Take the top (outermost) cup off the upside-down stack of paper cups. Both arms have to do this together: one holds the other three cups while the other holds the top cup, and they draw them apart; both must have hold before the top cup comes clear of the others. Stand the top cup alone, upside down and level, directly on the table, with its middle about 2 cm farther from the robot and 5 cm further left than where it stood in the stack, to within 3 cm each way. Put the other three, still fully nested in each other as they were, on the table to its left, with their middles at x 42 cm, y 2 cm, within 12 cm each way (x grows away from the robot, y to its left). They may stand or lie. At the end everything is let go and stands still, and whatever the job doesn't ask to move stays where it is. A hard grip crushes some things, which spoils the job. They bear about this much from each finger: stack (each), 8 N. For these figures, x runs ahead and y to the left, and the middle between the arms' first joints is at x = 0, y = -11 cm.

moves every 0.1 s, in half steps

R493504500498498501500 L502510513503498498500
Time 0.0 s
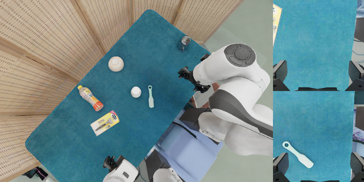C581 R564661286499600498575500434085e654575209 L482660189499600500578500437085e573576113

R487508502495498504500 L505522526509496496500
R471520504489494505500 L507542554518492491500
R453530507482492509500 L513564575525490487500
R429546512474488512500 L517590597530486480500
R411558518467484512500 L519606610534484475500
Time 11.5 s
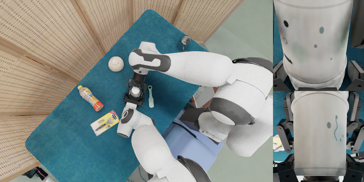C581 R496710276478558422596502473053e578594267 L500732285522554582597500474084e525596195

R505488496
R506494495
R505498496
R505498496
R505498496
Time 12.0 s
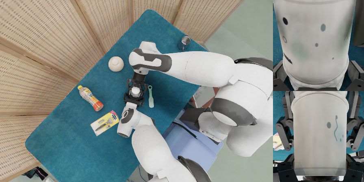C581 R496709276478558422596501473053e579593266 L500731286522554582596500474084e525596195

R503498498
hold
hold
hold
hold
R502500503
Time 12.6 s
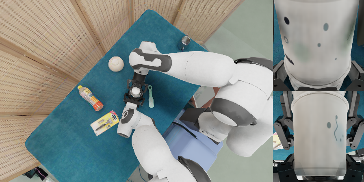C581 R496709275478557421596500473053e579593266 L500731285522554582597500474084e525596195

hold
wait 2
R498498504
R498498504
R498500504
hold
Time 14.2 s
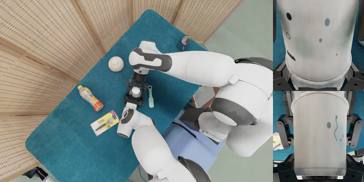C581 R497709276479558421597500474053e579593266 L500731285522554582597500474073e525596195

R500492500
R502484499
R502466499
R503450500
R504424499 L498494501
R504406499 L498488501
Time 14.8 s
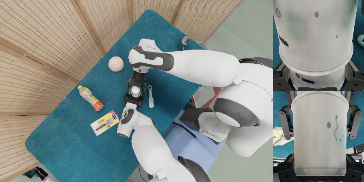C581 R496703276479557420597499475053e581591265 L500731285522553582597500474073e525596195

R506400498 L498478501
R506400498 L498468501
R508420497 L500466500
R509438496 L500468497
R508462494 L502478493
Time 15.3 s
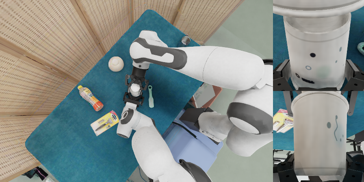C581 R496687276479557421597500474053e586586262 L500727286522551583597501474073e525594193

R510478493 L502488493
R510490493 L502494493494500499500
R510494493 L501498494494500499500
R508496494 L501500494494502499500
R508496494 L501500494493502500500
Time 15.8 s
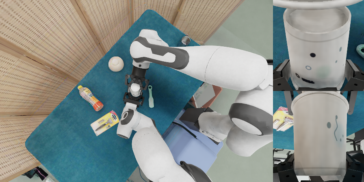C581 R496685276479557421597500474053e587585262 L500726286522552583597500475073e526593192

R508496494 L502498496
R508496494 L502496499
R508496494 L503496500
R505498496
L503502500
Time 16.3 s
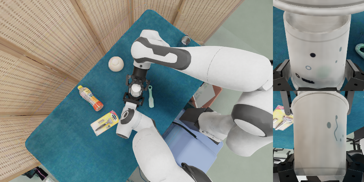C581 R497685275479557421597500474053e588584261 L500725286522554582597500474073e526592192

L503504500
R497504502 L503504500
R495504504 L500504500
R495504504
R495504504
R496504501
R496504501
R496502501
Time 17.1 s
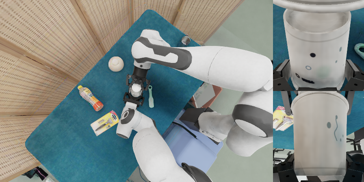C581 R497685275479558421597500474053e588584261 L500726285522554581597500474073e526592192

R497502500
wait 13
R494498499 L501498487
R492496499 L499498471
R478488491 L497494435
R465482486 L497488405
R445496479 L496476369
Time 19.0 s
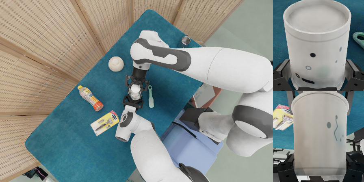C581 R496684274479558421597500475053e588584260 L499729278523555580597498474073e524591190

R430514472 L495460345507500502500
R431554477 L497452331507500502500
R439590481496504498500 L501448326507500502500
R453616490493504498500 L504458340508500501500
R463628497494504499500 L507470358508500501500
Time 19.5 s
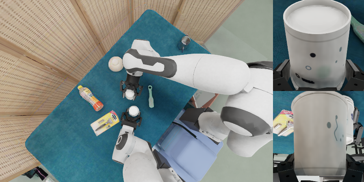C581 R487696269480559422597499474053e581589262 L496727249523556580596498474073e521584179

R471624504494502502500 L508488390510500503500
R475614506 L507504415508500504500
R476590508 L508512447505500504500
R476572508 L506516468505500504500
R476544508496502505500 L504518485
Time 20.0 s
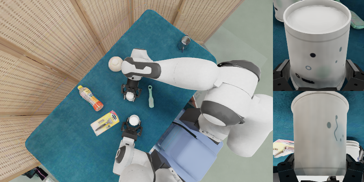C581 R487718268481559421597498475053e572600266 L497729236523554581597498474073e519582175

R476524508496502505500 L501518492
R478506507496502505500 L498516494
R479498508496502505500 L495512496
R480496507496502505500 L492508499504498505500
R482498506496504505500 L488504501504498505500
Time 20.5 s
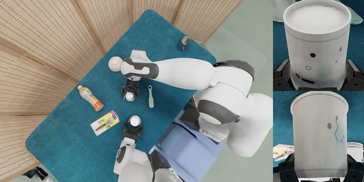C581 R486720269481559421597498475053e571602267 L498731234524554580596497473073e517584177

R484496505496504505500 L488502501505498506500
R484496505496502505500 L488502501505498506500
R486498505 L488502501504498505500
R490498507 L488502501504498505500
R496498505 L490502503
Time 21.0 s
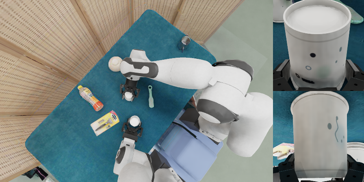C581 R484720269479558421597500474053e571603268 L498731234523554581596499473073e517584177

L492502503
L498502504
hold
R502498496
R502498496
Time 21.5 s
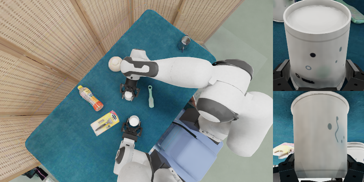C581 R484720270478557421596500474053e571603268 L497731234522553582597500474073e517585177

hold
hold
hold
hold
hold
hold
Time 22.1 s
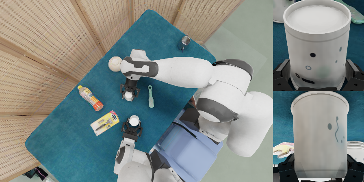C581 R484720269478557421597500474053e571603269 L497731235522553582596500474073e517585177

R501500502502500499532 L502500499499500498512
R501500502502500499532 L499500498499500498512
R502498503502500499530 L499498496499500498512
R502496506502500499517 L498496494
R505488514 L495488484
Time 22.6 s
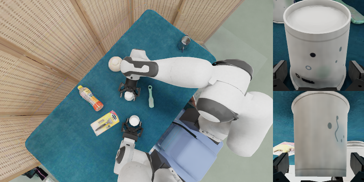C581 R484720269478557421597501474085e571603269 L497731235522553582596500474085e517584177

R509480523 L493482473
R515466541 L488466454
R521452556 L485450436
R527440567 L485432422
R532434574 L486416416
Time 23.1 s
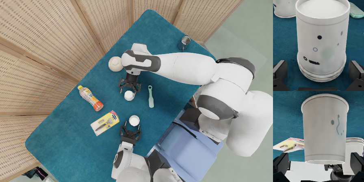C581 R484714277477555420596502473085e572603270 L494729228522555581596501473085e517583174

R532436564502500493500 L490414423
R532442554502500493500 L495420432
R525460531504498492500 L504438452
R522476513504498492500 L509456468
R518488501504498492500 L513470481
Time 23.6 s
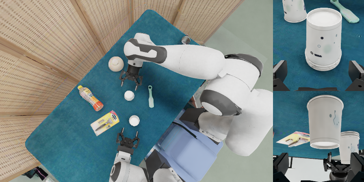C581 R486707286476555420596503472085e575602273 L491721220521553582597501475085e519576163

R518492497504498492500 L513480483
R518492497504498492500 L511482485
R518492497504498492500 L511482485
R515492497505498494500 L508482487
R511490495 L505482489
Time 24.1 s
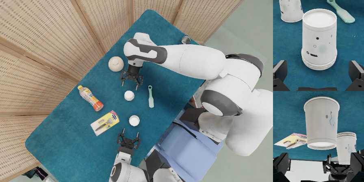C581 R488707286478557421596500474085e576601273 L492720219523554581596499474085e520576161

R508494494 L502486493
R507498492 L502492496
R505502494
R503506498 L500504500
R500506500 L498508501
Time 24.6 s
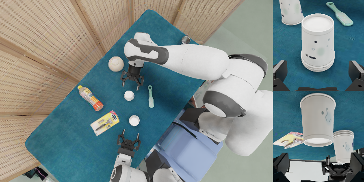C581 R489706285479557421597499474085e577600272 L493718218522553582597500474085e522574158

R497506502 L498508501
R495504504 L498508501
R495502504 L498508501
R497502502 L498508501
L498508501
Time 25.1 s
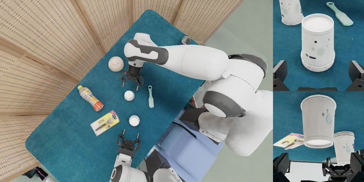C581 R489706285479558421596500473085e576600272 L493718218522553582597500474085e522574158

L498508501
L498508501
L498506501
L497506502
L498504504
L496502505
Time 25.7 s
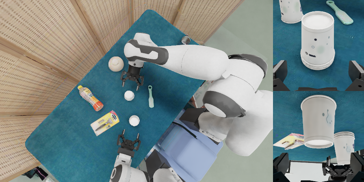C581 R489706285479558421596500473085e576600272 L492718217522554581597499474085e521574158

L498500504
L501498504
L502498503
L504498502
L502498503
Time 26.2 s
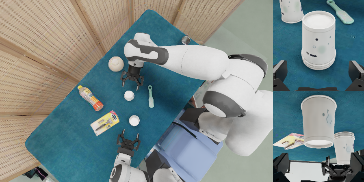C581 R489706285479558421596500474085e576600272 L492719218523554581596500474085e521575159

hold
hold
hold
hold
hold
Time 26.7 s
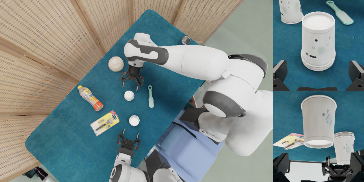C581 R489706285479558421596500474085e576600272 L492719218523553581596499473085e521575159

hold
hold
hold
hold
hold
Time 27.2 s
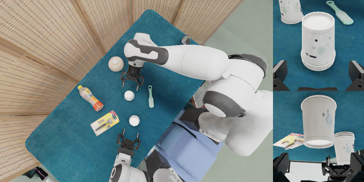C581 R489706285479558421596500474085e576600272 L492719218523553581596499473085e521575159

done
